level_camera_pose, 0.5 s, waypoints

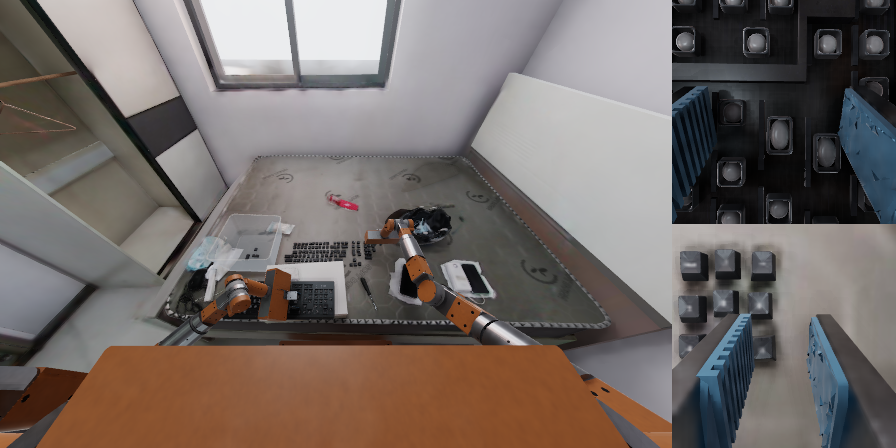R 225 813 622, 3 92 38, 100 -3 0, 22. L -157 742 288, 43 89 17, 1 19 -98, 50. Base. Camera 877, 0 73 69, 100 0 0
R556703405503592538600497500022 L461686322543589517501519402050 B500500500

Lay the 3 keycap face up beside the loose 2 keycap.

R553692401514590542599491487021 L461686322542589517501519402050
